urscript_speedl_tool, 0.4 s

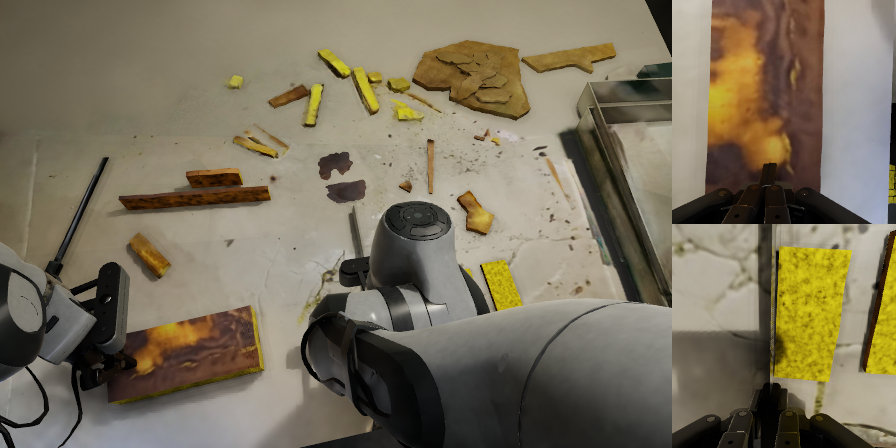R 77 746 113, -2 97 -25, 98 7 19, 17. L -329 715 101, 23 95 -19, 24 -24 -94, 0. Camera 772, 0 90 43, 100 0 0

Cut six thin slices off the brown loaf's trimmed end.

speedl(in_tool([0.002, -0.001, -0.001, -0.02, 0.01, 0.01]), a=5) # right
rq_move(254) # right
speedl(in_tool([0.000, 0.000, 0.000, 0.00, 0.00, 0.00]), a=5) # left
rq_move(254) # left
